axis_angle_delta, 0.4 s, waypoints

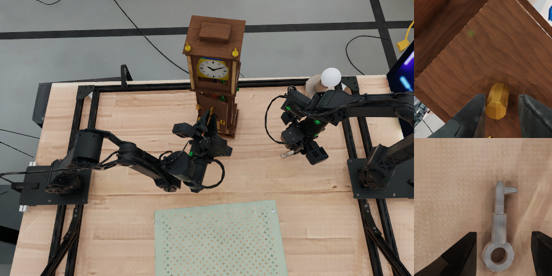R 105 -243 44, -12 23 -97, 92 40 -2, 29. L 144 17 202, 95 -28 10, -13 -70 -71, 18. Camera -287 1 1009, 41 3 -91, -1 -100 -4

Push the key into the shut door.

right position: -0.4 0.7 -3.1; rotation: 0.27 -0.74 -0.62 0.7; gripper: 2.4
left position: 0.0 0.0 0.0; rotation: 0.02 0.60 -0.80 0.1; gripper: 1.7
